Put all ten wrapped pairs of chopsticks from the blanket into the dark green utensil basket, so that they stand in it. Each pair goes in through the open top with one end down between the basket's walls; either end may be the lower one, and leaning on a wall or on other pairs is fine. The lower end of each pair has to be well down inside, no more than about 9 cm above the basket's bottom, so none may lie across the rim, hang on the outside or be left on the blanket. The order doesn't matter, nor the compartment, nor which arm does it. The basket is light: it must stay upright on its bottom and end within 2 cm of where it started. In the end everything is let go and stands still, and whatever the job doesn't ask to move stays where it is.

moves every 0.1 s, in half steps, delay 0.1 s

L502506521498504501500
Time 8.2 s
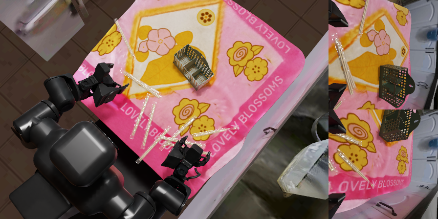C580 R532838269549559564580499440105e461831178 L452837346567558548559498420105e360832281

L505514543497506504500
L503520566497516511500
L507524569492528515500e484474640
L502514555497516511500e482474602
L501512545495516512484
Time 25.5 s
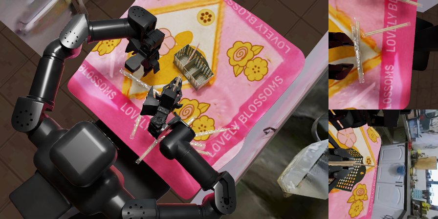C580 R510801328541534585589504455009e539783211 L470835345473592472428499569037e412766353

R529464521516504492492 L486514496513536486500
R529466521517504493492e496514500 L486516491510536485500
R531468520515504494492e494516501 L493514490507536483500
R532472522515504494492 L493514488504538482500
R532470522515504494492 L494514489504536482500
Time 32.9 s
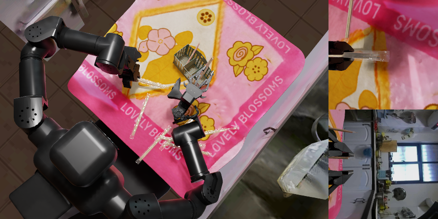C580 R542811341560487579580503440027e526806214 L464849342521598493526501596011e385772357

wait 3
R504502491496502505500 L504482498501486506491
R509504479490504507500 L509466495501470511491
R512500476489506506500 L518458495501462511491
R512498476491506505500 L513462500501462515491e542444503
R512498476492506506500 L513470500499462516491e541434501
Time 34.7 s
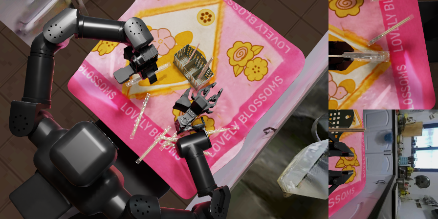C580 R552817323571518568569501428027e532799201 L474826339490599491442501581011e406750354

R519508472492506506500 L520480508493462513491
R519510472492506506500 L520480508492462511491
R519510472491508509500 L522480507492462511491
R517510473491508509500 L522480507492462511491
R517508473493506508500 L523480508489462510491
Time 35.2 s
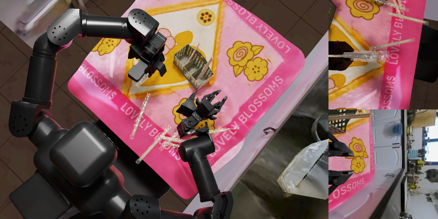C580 R556820315573529561564501423027e533796197 L480820340485597479418499557011e410748353

R517508473493506508500 L521480509489462510491
R517510473493508508500 L522482511491462509491
R516512475493508508505 L523482510490462507491
R516512475491506509505 L523480510489462506491
R516512475491506509505 L523480513489462506491
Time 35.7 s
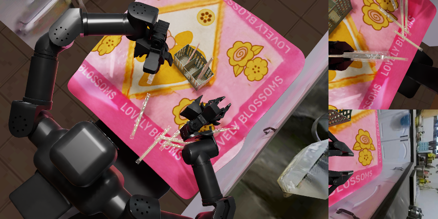C580 R560824308574540554559500419029e534794193 L485815342487593465404497526011e411747352

R518508475493508508500e496502488 L523480513488462504491
R516508475494508510500e496504488 L524480515488462504491
R515514476494508510500 L524480515488462504491
R513514477494508510500 L526480515488460502491
R513516477494508510500 L525480516488460499491
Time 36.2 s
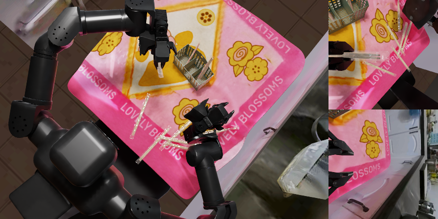C580 R564827302573550547554500416033e534793190 L491810344498588452400494493011e410747352

R515516476494508510500 L523480517488460499491
R513516477494508510500 L522480516488462499491
R512514480494508510500 L522482516490462498491
R512516480494506510500 L520482517490462498491
R512514480494508510500 L520482517490462498491
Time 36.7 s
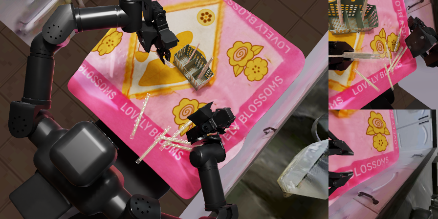C580 R566831297571559539548500413033e534792189 L497805348517582446409492459011e407745353

R512514480494508510500 L522484516491462496491
R509514484494508510500 L520484517491462496491
R509514484494508510500 L517484516491462496491
R509512486494508510500 L519484515493462495491
R507512487496508509500 L519486515492464493491
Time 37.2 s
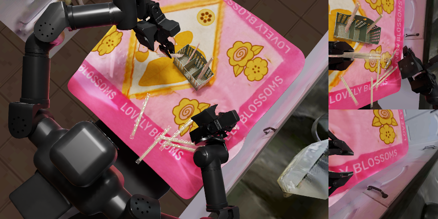C580 R568835292567567531543499410033e534791189 L502801353537577448426491433011e403744354

R506512490497508511500 L519486515494464492491e475514509
R503514489497508511500 L517488516494462494491e475516509
R504514491497506511500 L517488511494462492491
R502514492495506512500 L517488511495464491491
R502514492495508512500 L514490513495464491491
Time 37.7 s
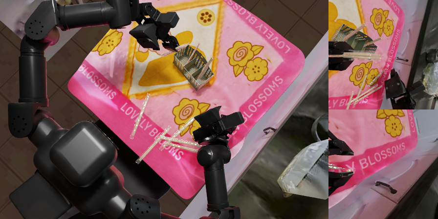C580 R568840288561576523537499407033e535791189 L508797358561571464456492410011e396746356

R502512495497508511500 L515492512495462491491
R499512494497508511500 L515494512498462492491
R499512494497508511500e506488506 L515494510498464492491
R500514496499508512500e508486507 L514494509500464491491
R502514495498508510500 L515496510500464491491
